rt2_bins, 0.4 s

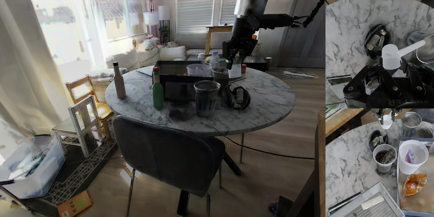R 465 -66 174, 10 -5 -99, 47 88 0, 47. Camera 275 576 338, 58 -65 -49, -76 -65 -5

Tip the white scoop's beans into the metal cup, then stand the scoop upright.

0 140 151 135 146 155 80 236
